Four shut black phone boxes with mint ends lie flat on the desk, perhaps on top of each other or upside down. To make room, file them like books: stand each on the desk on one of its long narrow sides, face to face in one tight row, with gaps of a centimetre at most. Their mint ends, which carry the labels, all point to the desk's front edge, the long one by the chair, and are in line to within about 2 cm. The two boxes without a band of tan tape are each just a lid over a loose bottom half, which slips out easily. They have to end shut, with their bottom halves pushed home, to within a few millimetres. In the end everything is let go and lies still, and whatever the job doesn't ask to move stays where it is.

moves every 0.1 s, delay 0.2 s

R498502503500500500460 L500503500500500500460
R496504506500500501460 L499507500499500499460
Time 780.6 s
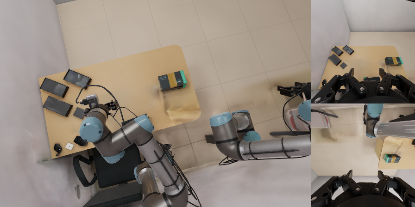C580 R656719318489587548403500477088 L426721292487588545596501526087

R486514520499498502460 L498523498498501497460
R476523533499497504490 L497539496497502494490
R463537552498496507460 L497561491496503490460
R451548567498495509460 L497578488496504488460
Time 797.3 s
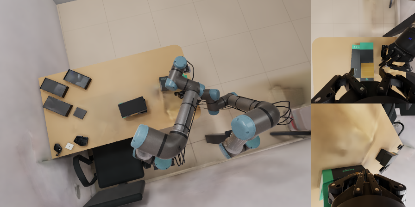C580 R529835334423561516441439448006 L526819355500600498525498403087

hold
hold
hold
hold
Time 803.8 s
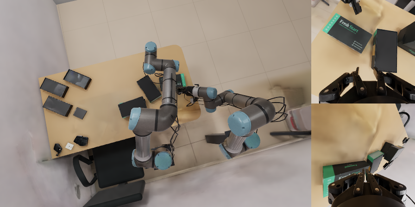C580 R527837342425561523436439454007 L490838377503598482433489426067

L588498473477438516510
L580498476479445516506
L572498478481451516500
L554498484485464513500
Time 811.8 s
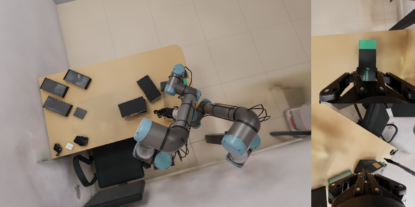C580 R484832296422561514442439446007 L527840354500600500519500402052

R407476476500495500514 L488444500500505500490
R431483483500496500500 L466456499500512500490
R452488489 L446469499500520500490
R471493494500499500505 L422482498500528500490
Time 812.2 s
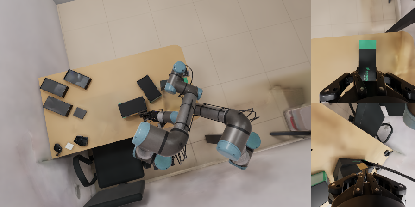C580 R460826289422561510445439443002 L525828354500600500516500401052

R484497497500499500495 L404490497500534500490
R492499499500500500486 L392495496500539500490
R496500499500500500486 L385497495500541500490
L381498494500542500490
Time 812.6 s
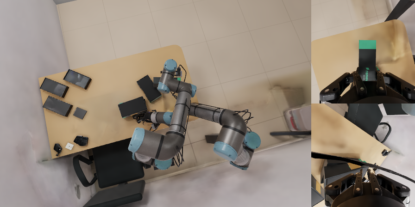C580 R453824288422561509446439443011 L506824354500600500493500400051

L379499494500543500490
L379500494500543500490
L378501494500543500490
L378501494500544500490
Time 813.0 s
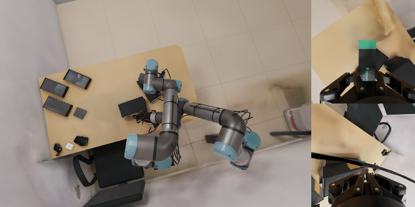C580 R453824288422561509445439443007 L478824353500600500459500409050

L378501494500544500490
L378501494500544500490
L378501494500543500490
L378501494500542500490
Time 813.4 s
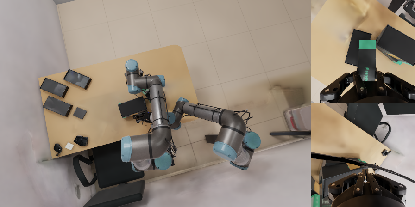C580 R453824288422561509445439443007 L449824353500600500429500430050

L378501494500541500490
L381501494500534500490
L384502494500528499490
L403511495499519499490
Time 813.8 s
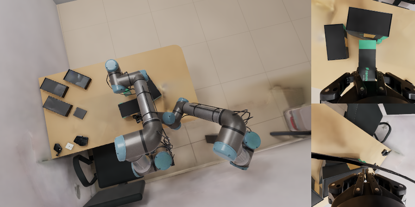C580 R453824288422561509445439443007 L420824352500600500409500458050

L420521495499512499490
L446535496500507500490
L466547497500504500490
L481544499
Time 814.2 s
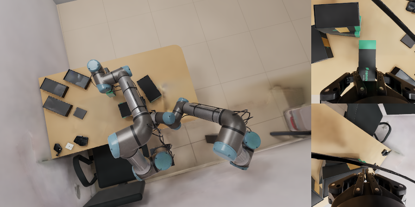C580 R453824288422561509445439443007 L398826352500600500404500473050

L490538499
L495527499
L497517499
L498510499
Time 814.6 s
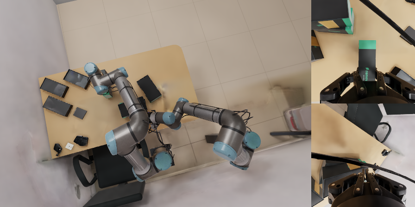C580 R453824288422561509445439443007 L393836352500600500403500475050

L499506499
L499504499
L499503500
hold
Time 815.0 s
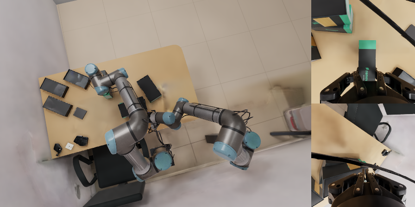C580 R453824288422561509445439443007 L393838352500600500403500475050

hold
hold
hold
L500498501
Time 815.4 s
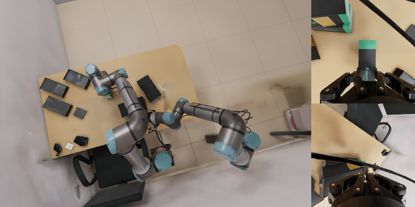C580 R453824288422561509445439443007 L393839351500600500403500475050

L500498500
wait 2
R501500501 L501501500
L500503500
L500505500
L500506500
L501507500500500500514
L501507499500500500508
L501506499500500500508
L501505499500500500508
